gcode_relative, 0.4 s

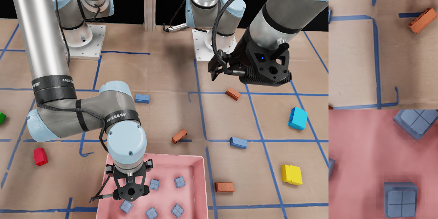R 686 -52 56, 1 -7 -100, 14 -99 7, 63. L 487 230 315, -15 -6 -99, -4 -100 6, 88. Camera 812 19 714, -49 6 -87, 2 100 6

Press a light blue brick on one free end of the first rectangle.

T1 G91 G1 X2.8 Y0.8 Z-10.6 A0.0 B0.0 C0.0 S61.8
